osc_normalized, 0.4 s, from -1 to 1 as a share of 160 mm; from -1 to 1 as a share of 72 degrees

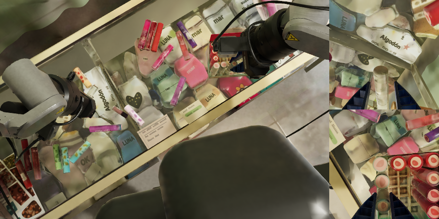R 343 -202 78, 6 32 -95, 98 -18 0, 16. L 352 207 16, 12 -13 -98, 72 70 0, 31. Camera 106 40 950, 18 -4 -98, -23 -97 0

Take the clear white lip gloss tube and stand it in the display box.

[0.001, 0.031, -0.001, -0.042, 0.009, -0.002, 1.00, -0.001, -0.001, -0.002, 0.000, 0.000, 0.000, 0.37]
